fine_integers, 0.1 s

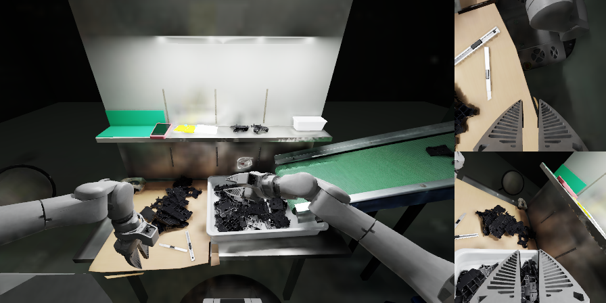R 349 13 257, 59 64 -49, 74 -20 64, 35. L 149 333 66, 0 0 -100, -97 25 0, 29. Base. Camera -233 23 759, 86 -1 -51, 0 -100 0
34890,1342,25741,-18436,-19824,-15910,3471,14879,33335,6628,19264,-24813,-51,2942,0,0,0

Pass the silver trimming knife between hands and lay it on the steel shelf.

34892,1343,25752,-18434,-19806,-15927,3534,14890,33319,6626,19270,-24784,-21,2986,903,-480,0
